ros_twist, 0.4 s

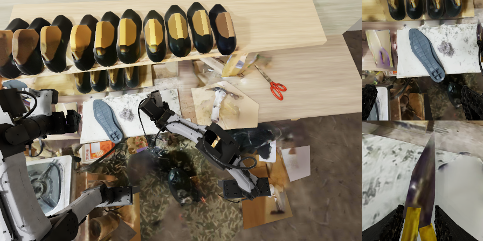R 416 79 18, 64 15 -75, 26 -96 3, 36. L 273 353 316, 49 0 -87, -1 -100 -1, 94. Camera 67 -20 878, 30 -2 -96, -6 -100 0

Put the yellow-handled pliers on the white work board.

right_twist: {linear: {x: 0.001, y: -0.001, z: 0.000}, angular: {x: 0.01, y: 0.00, z: 0.00}}
right_gripper: {position: 0.000}
left_twist: {linear: {x: 0.000, y: 0.000, z: 0.000}, angular: {x: 0.00, y: 0.00, z: 0.00}}
left_gripper: {position: 0.094}
